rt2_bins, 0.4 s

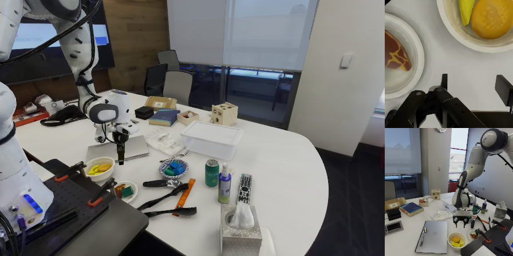R 389 89 86, -15 9 -98, 62 78 -2, 64. Camera -61 -624 649, 75 48 -46, 52 -85 -2

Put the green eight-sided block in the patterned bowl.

0 111 94 128 131 133 127 73
